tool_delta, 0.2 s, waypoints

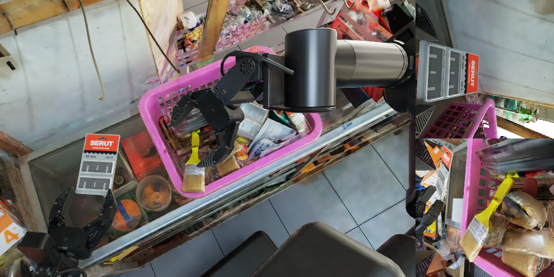R -53 622 221, -59 73 -35, 53 3 -85, 103. L -276 719 155, 9 34 94, 99 -7 -8, 90. Camera 840, 0 93 37, 100 0 0

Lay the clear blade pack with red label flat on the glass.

R500500499 L485484499502500499483
